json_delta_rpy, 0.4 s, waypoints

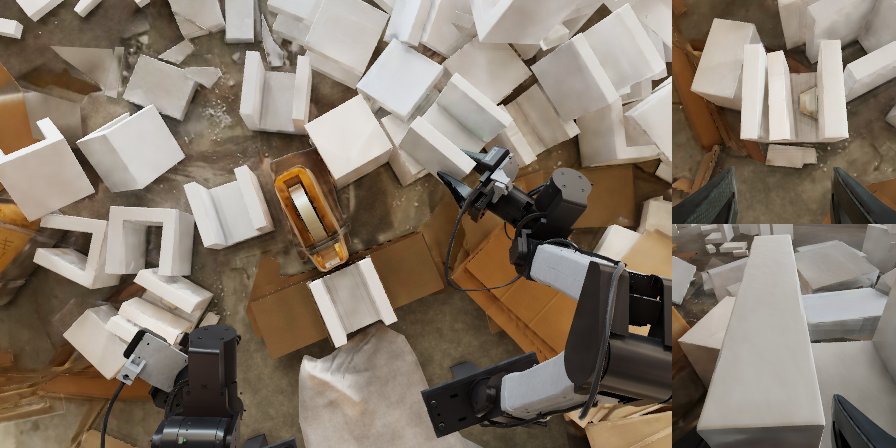R 388 -295 163, 82 50 -29, 50 -86 -7, 49. L 248 231 222, 41 46 -78, 65 -75 -10, 49. Camera 301 -51 970, 7 -3 -100, -33 -94 0

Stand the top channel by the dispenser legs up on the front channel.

{"right": {"position": {"x": -49.1, "y": -21.7, "z": 45.0}, "rotation": {"roll": 0.1, "pitch": -0.7, "yaw": 1.3}, "grip": 0.51}, "left": {"position": {"x": 0.0, "y": 0.1, "z": 0.1}, "rotation": {"roll": 0.1, "pitch": -0.1, "yaw": 0.1}, "grip": 0.51}}
